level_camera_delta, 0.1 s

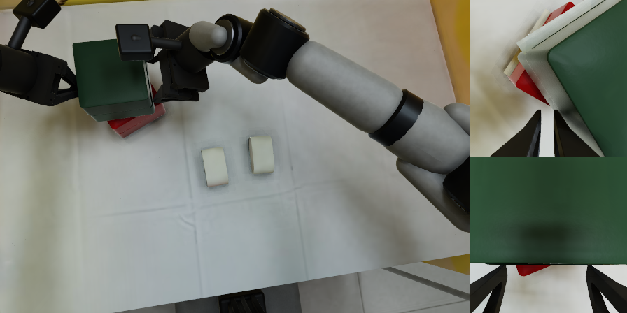R -70 514 205, -61 78 -13, -19 1 98, 70. L -196 511 181, 45 89 11, 86 -39 -33, 10. Camera 627, 13 98 14, 99 -13 0

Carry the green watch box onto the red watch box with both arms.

R497497497501499501501 L505503498499501498501
